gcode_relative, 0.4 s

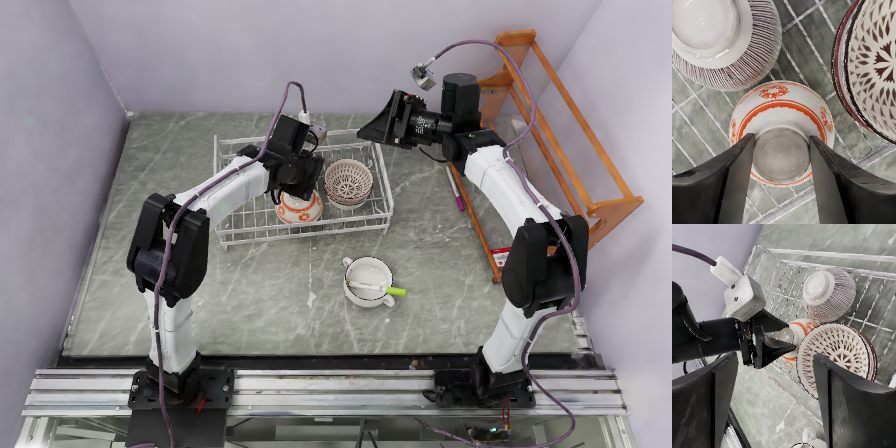R 455 -69 279, 52 80 -31, 48 -57 -67, 64. L 432 81 118, 55 -28 -79, -46 -89 0, 46. Camera -181 36 967, 52 -4 -85, -1 -100 4

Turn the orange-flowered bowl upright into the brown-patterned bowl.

T1 G91 G1 X0.1 Y-0.6 Z0.5
T2 G91 G1 X13.5 Y16.5 Z60.8 A0.0 B0.5 C-0.2 S0.0
